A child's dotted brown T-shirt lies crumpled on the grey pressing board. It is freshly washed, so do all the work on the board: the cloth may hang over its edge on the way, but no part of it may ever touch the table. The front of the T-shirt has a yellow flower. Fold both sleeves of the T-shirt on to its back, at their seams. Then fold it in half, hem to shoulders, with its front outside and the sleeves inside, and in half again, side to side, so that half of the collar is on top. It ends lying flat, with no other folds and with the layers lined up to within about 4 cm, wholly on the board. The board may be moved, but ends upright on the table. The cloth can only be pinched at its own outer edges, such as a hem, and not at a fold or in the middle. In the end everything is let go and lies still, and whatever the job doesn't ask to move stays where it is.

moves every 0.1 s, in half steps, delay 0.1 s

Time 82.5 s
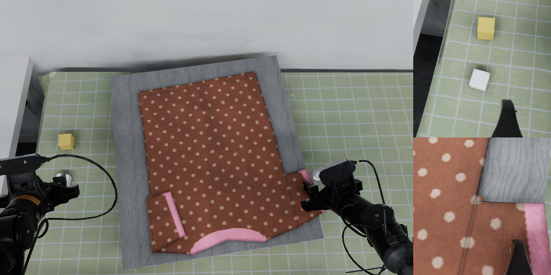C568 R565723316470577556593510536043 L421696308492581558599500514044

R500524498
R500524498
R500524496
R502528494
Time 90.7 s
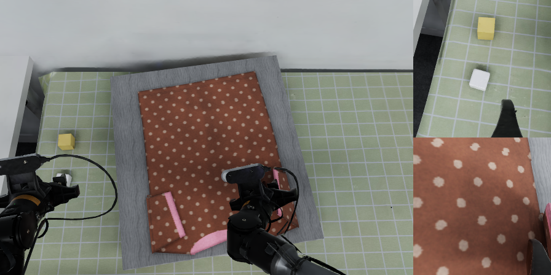C568 R538714311532573560590456505022 L421696308492581558599500514044

hold
hold
R500500500500500500522
R500500500500500500522
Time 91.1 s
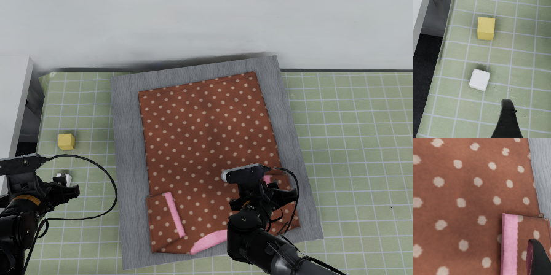C568 R538714311532573560590456505027 L421696308492581558599500514044

R500500500500500500511
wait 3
R490498498
R482494499
R466488498500498502500
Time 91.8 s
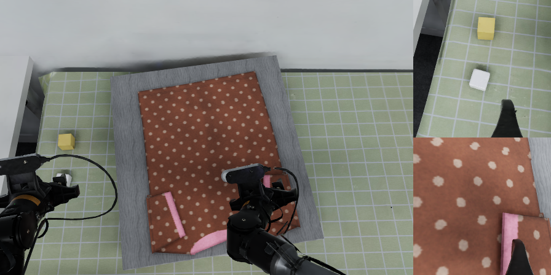C568 R538714311533573560589455505043 L421696308492581558599500514044

R450482496500496506500
R480482491492500506500 L509496530498512506495
R520484489484504505500 L517492557496524510495
R559486483476504509500 L531492599495540516495
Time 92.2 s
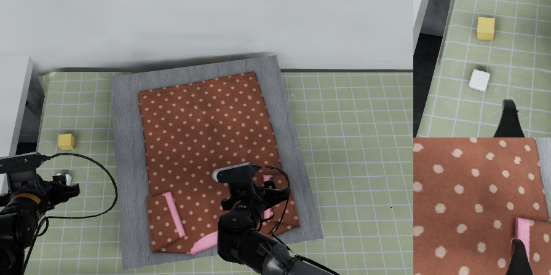C568 R534712311532574560590456506043 L421696310493582557599501512041

R581480482473504515500 L544496624495550520500
R585482476473500521500 L558508637497556522500
R575490472475496525500 L569516639497558522500
R565492469481494529500 L576518637499560522500
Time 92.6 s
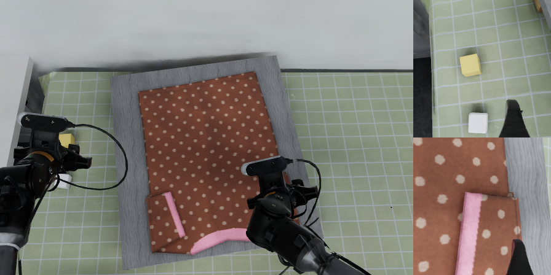C568 R549709308530583546592462508043 L427698330498584555598512484038

R557494469485492531500 L582518634499560520500
R549490468493492532500 L592520628499560520500
R545484470497492532500 L602522619499562520500
R537478470506490534500 L611524607499564520500
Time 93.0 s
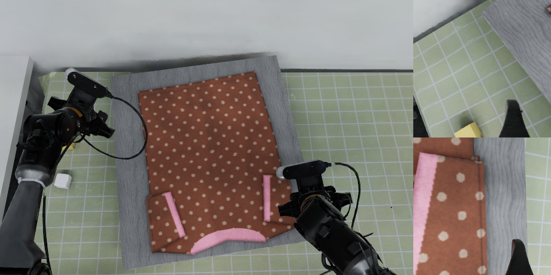C568 R561709302518591538596476512043 L439702353506585553585524452038

R535474472510490534500 L617524599499564522500
R529470475517490531500 L624524584499566522500
R527466477523492529500 L628526574501566522500
R523464481529494525500 L631532556501566520500
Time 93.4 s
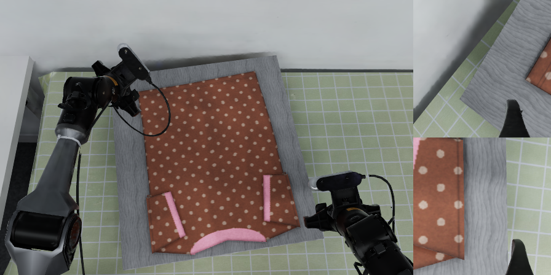C568 R570706296502591541599491515043 L456708371513586550558534426038

R523460485533494522500 L630536544501566520500
R518462491531496519500 L615540525501558516500
R514464495531496515500 L601540511501550514500
R504472502522498509500 L564524499500532506500
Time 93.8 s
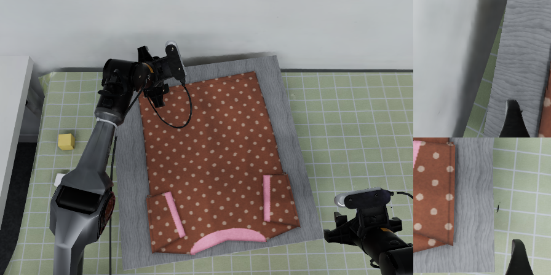C568 R575702292493585552599499515043 L475715381520587545525540412038

R498478508516498505500 L536508492498516502500
R494480510512498503500 L518496491498506498500
R494482510510500504500 L512490493
R494482510510500504500 L510492494
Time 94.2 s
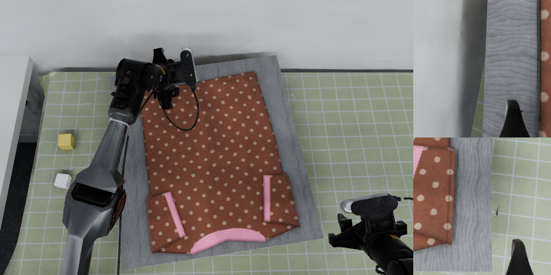C568 R576701291491583555599500516043 L480718381522588543516540410038

R494482510510500506500 L510492494
R494486510508500504500 L508494496
R496490506506500502500 L506496498
R498494504 L504498498
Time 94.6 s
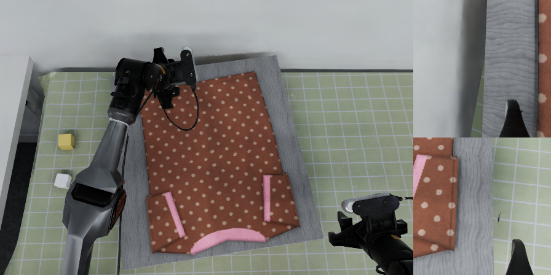C568 R576700292490581558599501516043 L481717380523587543516540410038

hold
hold
hold
hold
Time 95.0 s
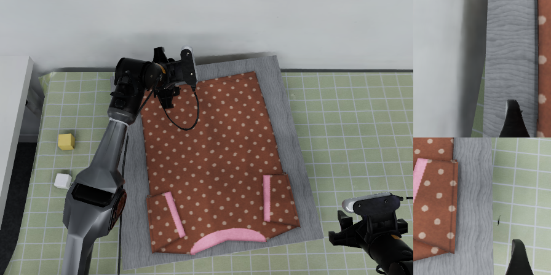C568 R576699292490580559599501516043 L481717380524587543516540410038

hold
L502506504
L502510508502498500500
L502514510502496500500
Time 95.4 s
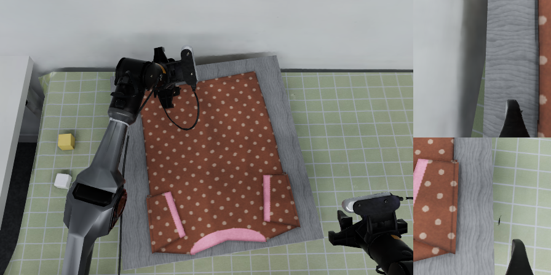C568 R576699292490580559599501516043 L481718381524587542516540410038

L503512512504494500500
L503506516506494500500
L501506516506496502500
L497506516504496502500
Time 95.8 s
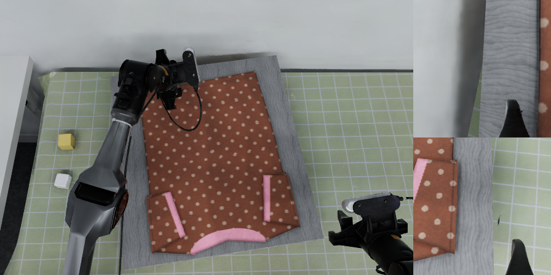C568 R576699292490580559599501516043 L482721381524587543518539410038

L497506516506496502500
L495508514
L494506510
L496504510
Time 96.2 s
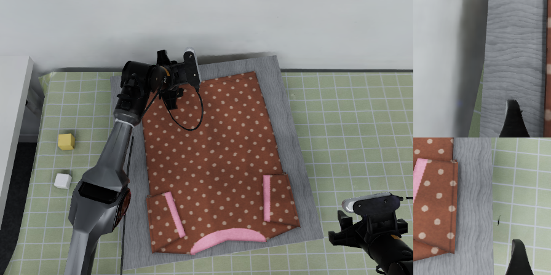C568 R576699292490580559599501516043 L482723383523587543519540410038

L496508508504500502500
L496508508
L496506506502500502500
L494512506
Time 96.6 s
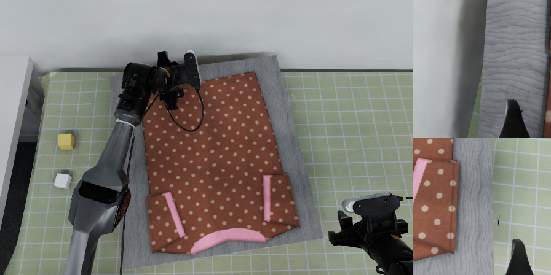C568 R576699292490580559599501516043 L483724383523587544519540410037

L494514506
L494518504498500502500
L494524504
L494526502
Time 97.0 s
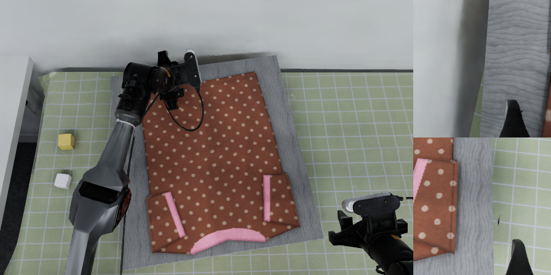C568 R576699292490580559599501516043 L483724384523587544519540411037

L500500500500500500500
hold
hold
L498504500
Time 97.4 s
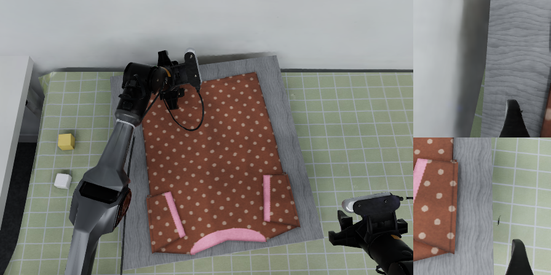C568 R576699292490580559599501516043 L483724384524586544519541411037

L496502498498500502494
L492502498498500504494
L492506496498500504491
L494508494496500504493
L494508494
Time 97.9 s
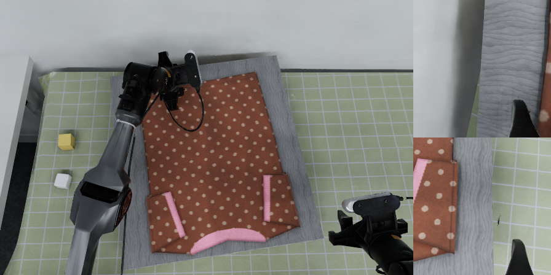C568 R576699292490580559599501516043 L483725383523587543518539410027

L494506498500500502495
L494506498
L494504502500500502485
L494504502500500502487
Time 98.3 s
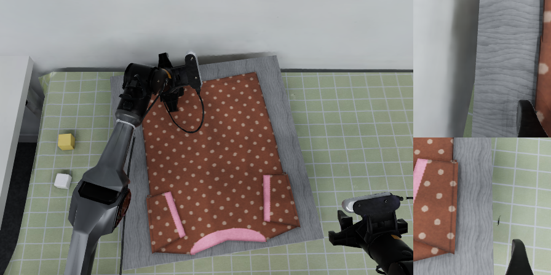C568 R576699292490580559599501516043 L483725382523588542518539410018

L494504502500500502495
L494502502
L494500502
L496500500
L496500500500500502489
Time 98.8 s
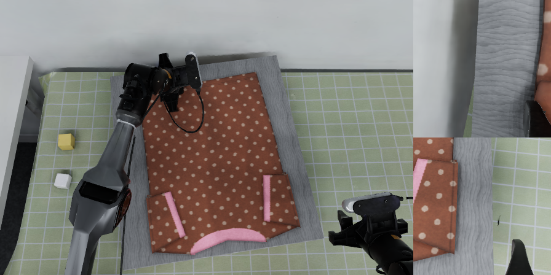C568 R576699292490580559599501516043 L483726382523588542518538409012

hold
hold
hold
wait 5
L503474488504500502490
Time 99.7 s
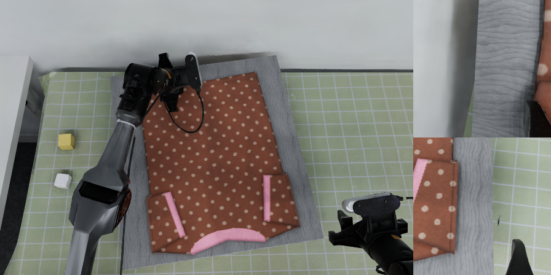C568 R576699292490580559599501516043 L483726382523588542518539409012

L505448476510500502490
L508412462518500503490
L518376455526502501490
L528356447530502499490
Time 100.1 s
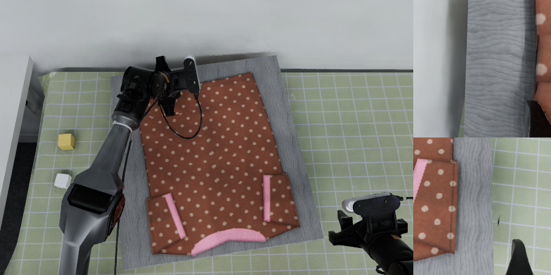C568 R576699292490580559599501516043 L481720377519588543516541410012

L527352441530500499490
L527362433528498499490
L525368429528498499490
L524374421526498497490
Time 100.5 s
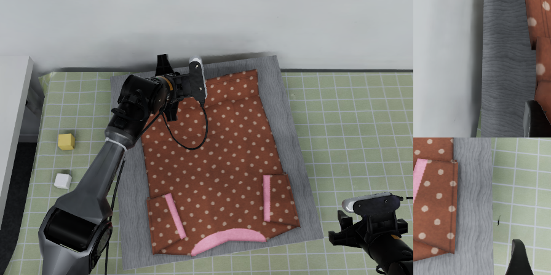C568 R576699292490580559599501516043 L484699366517582554513553416012

L524378415526500497490
L526388407524500495490
L527396401524500495490
L526418405522500495490
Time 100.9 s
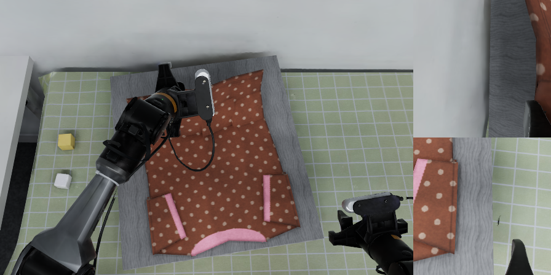C568 R576699292490580559599501516043 L487682351515576563511562422012

L524436413520500495490
L522448419518498495490
L518460447514498493490
L517468443514500493490
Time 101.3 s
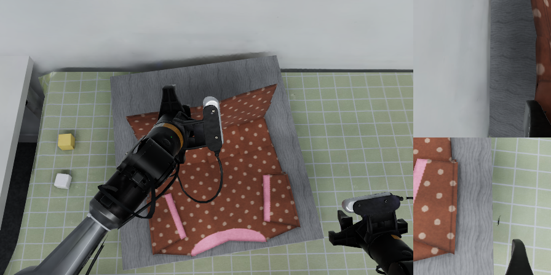C568 R576699292490580559599501516043 L491673337514571569510568428012

L517478431512500495490
L520480417514500495490
L520488415514500493490
L516496415514500493490
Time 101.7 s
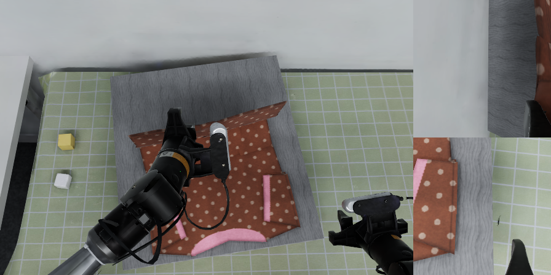C568 R576699292490580559599501516043 L493672325513567573509573432012

L516504415514500495490
L511502443510500494490
L512512447508498494490
L511522441508500494490
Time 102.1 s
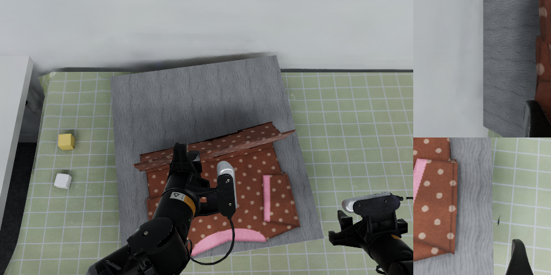C568 R576699292490580559599501516043 L495674313513562577508577437012

L513534429508500494490
L513542431506500494490
L513548435506498494490
L511552437504498494490
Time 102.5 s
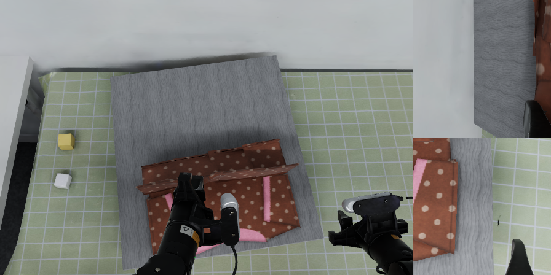C568 R576699292490580559599501516043 L497681302513559579507579439012

L508534458504498492490
L506538464504498494490
L506548462504500494490
L508564454504500496490
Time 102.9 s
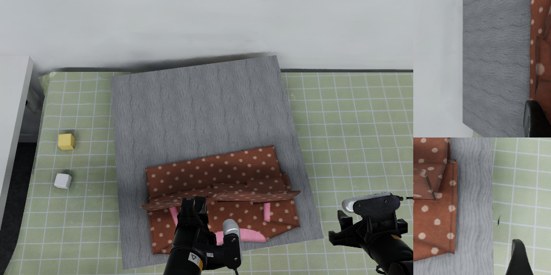C568 R576699292490580559599501516043 L498688295514557581508581441011

L508550468
L509554470504498498490
L507556472506498498490
L507558470
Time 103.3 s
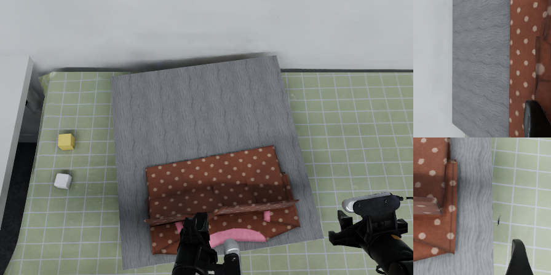C568 R576699292490580559599501516043 L499697289514555582508582443011

L505552474504500498490
L503534482
L503528486
L503526486
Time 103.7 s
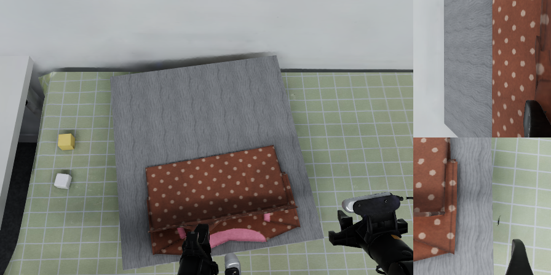C568 R576699292490580559599501516043 L500705285514553583508583445011

L501526486502498498490
L501524488
L500520490
L500520490502500500490
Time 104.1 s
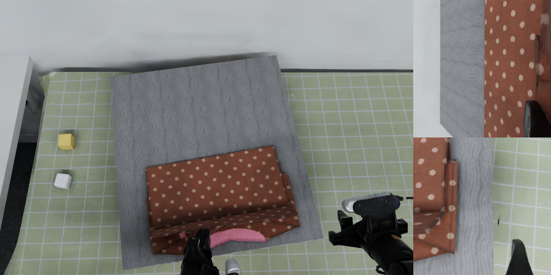C568 R576699292490580559599501516043 L500708283514553584509584446011

L500520490
L500518490
L500514494
L500508496
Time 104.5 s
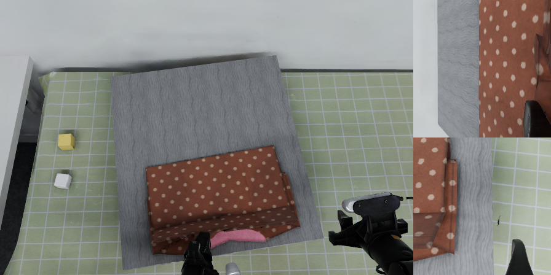C568 R576699292490580559599501516043 L500711282514552584508584447011

L498504498
L498504498
L498504498
L498504498
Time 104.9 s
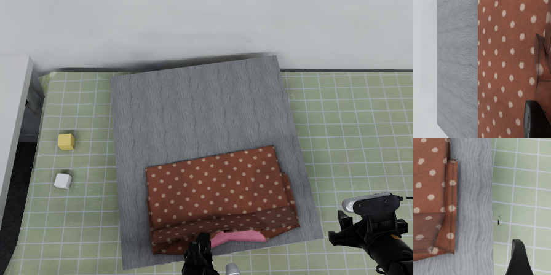C568 R576699292490580559599501516043 L501711282514552584508584447011

L498504498
hold
hold
hold
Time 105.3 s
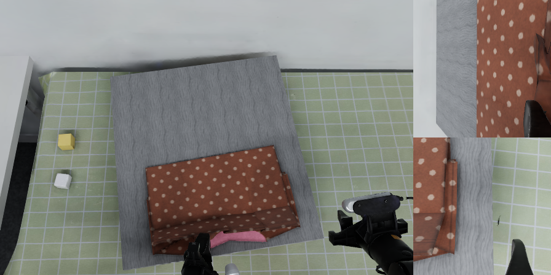C568 R576699292490580559599501516043 L500712282514552584509584447011

hold
L500500500502500500514
L500500500502500500513
L500500500500500500509
hold
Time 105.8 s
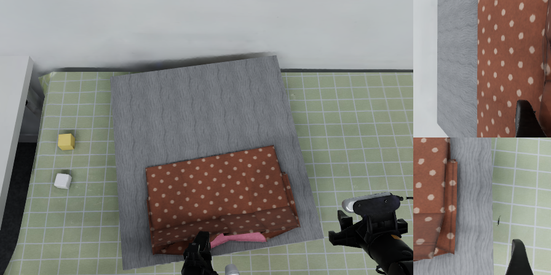C568 R576699292490580559599501516043 L500712282514551585509585447023

hold
hold
L500500500500500500521
L500500500500500500521
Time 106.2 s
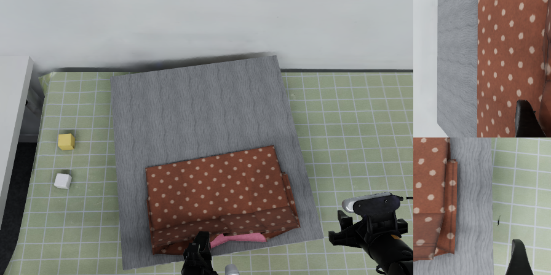C568 R576699292490580559599501516043 L500712282514551585509585447028

L500500500500500500510
hold
hold
hold
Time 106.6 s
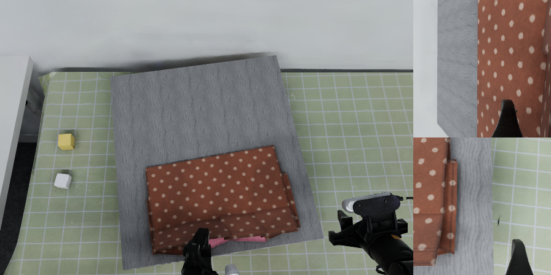C568 R576699292490580559599501516043 L500712282514551585509585447044

L501498486
L501494472
L502492456494500500500
L499490446490502498500
L510490467484488491500
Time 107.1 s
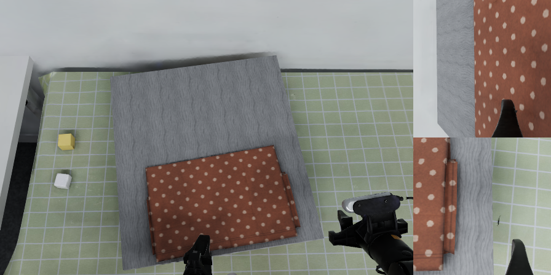C568 R576699292490580559599501516043 L501712277515552584507584447044

L518490491481476483500
L531488515475460473500
L539494526471450469500
L546496534466444466500
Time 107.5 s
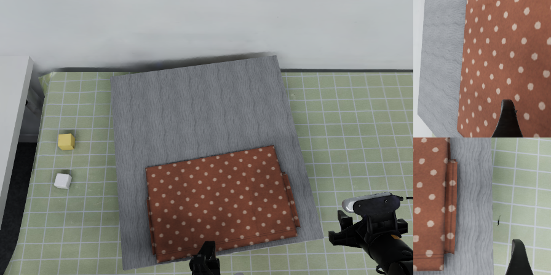C568 R576699292490580559599501516043 L505710275510560580522577440044

L548498536464442464500
L550502542466442462500
L554504544466442460500
L556506549468442457500
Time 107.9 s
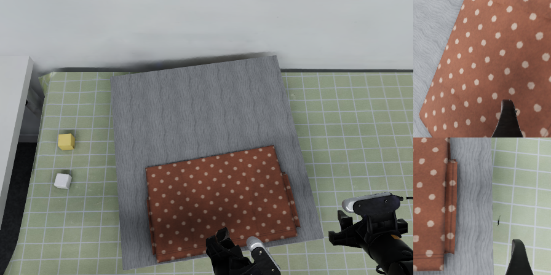C568 R576699292490580559599501516043 L514709281500572569555558440044

L558506551468444455500
L559504559470444453500
L561504563470446453500
L561502571472446451500
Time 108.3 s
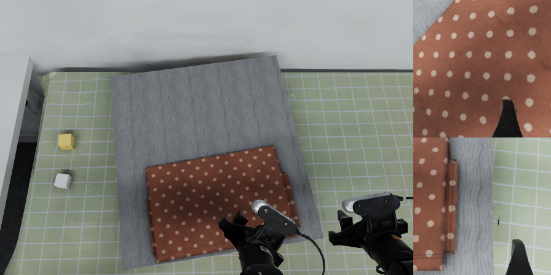C568 R576699292490580559599501516043 L524711291498583556583532455044

L562504577472446451500
L558506585474448449500
L554508592476448449500
L551512600478450449500
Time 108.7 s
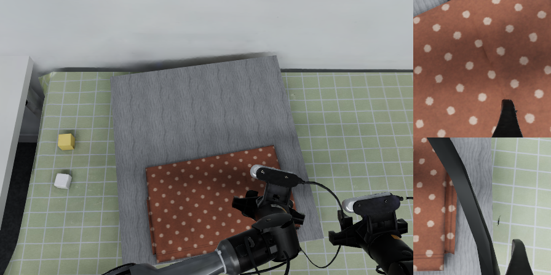C568 R576699292490580559599501516043 L534712304505590544598504481044

L547514604478450449500
L539512596482458453500
L532508585484464457500
L522500553491480470500
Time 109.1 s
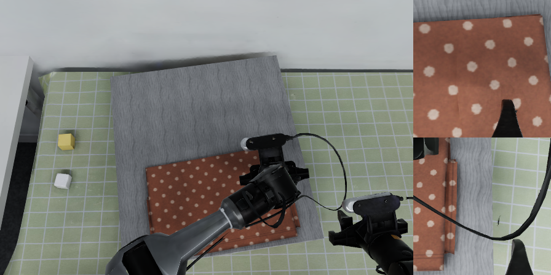C568 R576699292490580559599501516043 L540716321516592536597479509044

L517492525497490480500
L516488507501498488500
L516486503502500490500
L514486503502500492500
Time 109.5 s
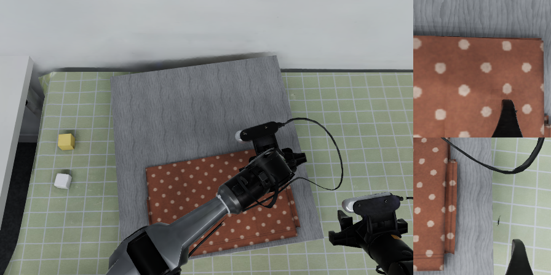C568 R576699292490580559599501516043 L541718325520592535595473517044

L512486503502500492500
L510490504502500494500
L506494502
L504494502
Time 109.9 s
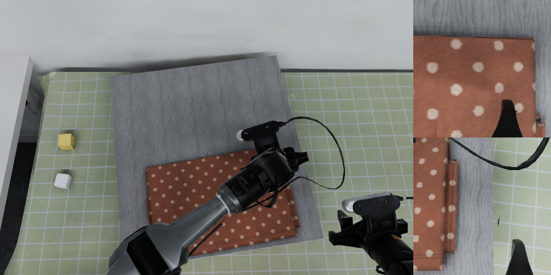C568 R576699292490580559599501516043 L542717325522591535594471517044

L502496502
hold
hold
L498504500
